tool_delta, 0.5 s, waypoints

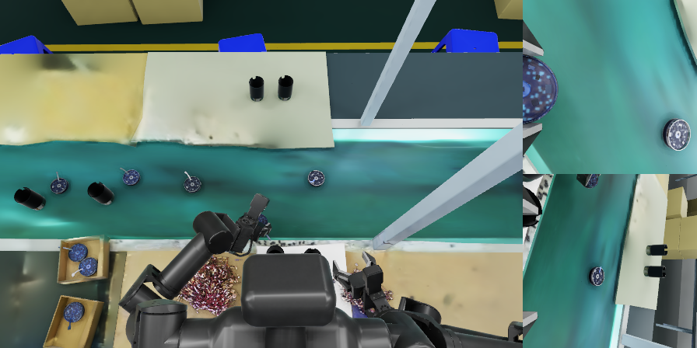R 247 1111 179, -25 50 83, 96 0 28, 88. L -29 1236 327, 26 86 44, 86 0 -51, 64. Camera 1313, -2 92 38, 100 2 0

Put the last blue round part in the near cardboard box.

R500500500500500500501 L355404401506499489480
